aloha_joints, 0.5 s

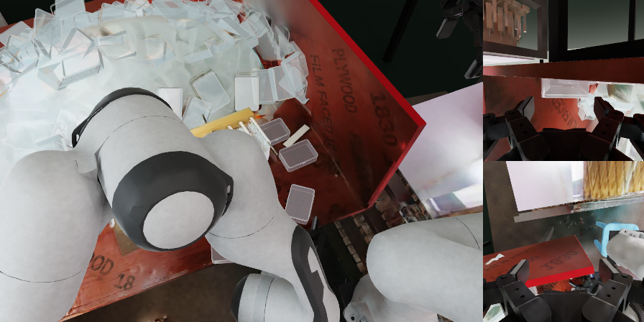R joints -4 -46 -11 -137 -8 91 34, 287 -416 431, -1 0 -100, -100 -1 1, 85. L joints -52 42 -30 -141 134 86 -31, 224 -176 35, 86 -48 -18, 49 87 0, 74. Camera -111 29 900, 50 -11 -86, -22 -98 0
[-0.904, 0.736, -0.527, -2.462, 2.333, 1.508, -0.536, 0.87, -0.070, -0.811, -0.186, -2.396, -0.134, 1.583, 0.587, 1.00]

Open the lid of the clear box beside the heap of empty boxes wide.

[-0.904, 0.737, -0.527, -2.462, 2.333, 1.506, -0.536, 0.34, -0.070, -0.811, -0.186, -2.396, -0.134, 1.583, 0.587, 1.00]
